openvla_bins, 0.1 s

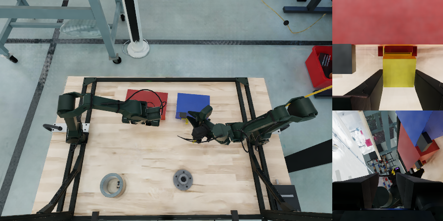R 111 22 909, -73 -51 45, -10 73 67, 28. L -122 54 1038, 3 16 99, 99 10 -4, 32. Camera 1007, 1 -43 -90

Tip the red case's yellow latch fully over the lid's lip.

128 128 128 128 128 128 91 128 125 127 109 125 128 0
